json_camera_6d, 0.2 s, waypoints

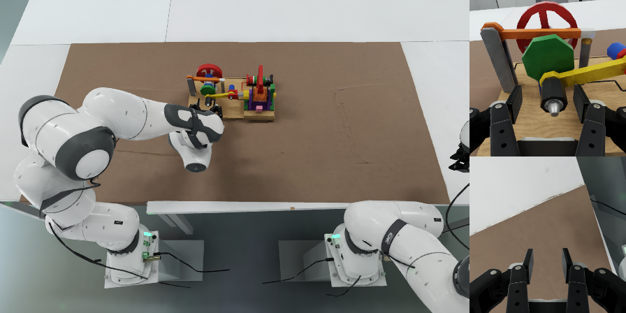R 736 20 972, 4 42 91, -42 83 -37, 38. L -113 -222 1178, 4 -76 65, 100 7 2, 60. Camera 1049, -2 -42 -91
{"right": {"position": [0.736, 0.020, 0.972], "rotation": [0.909, 0.363, -0.205, -0.415, 0.833, -0.366], "gripper": 0.038}, "left": {"position": [-0.113, -0.222, 1.178], "rotation": [0.062, -0.650, -0.757, 0.997, 0.074, 0.018], "gripper": 0.060}}

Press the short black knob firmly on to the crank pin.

{"right": {"position": [0.736, 0.020, 0.973], "rotation": [0.909, 0.363, -0.206, -0.415, 0.833, -0.366], "gripper": 0.038}, "left": {"position": [-0.110, -0.221, 1.177], "rotation": [0.067, -0.652, -0.755, 0.997, 0.076, 0.022], "gripper": 0.060}}
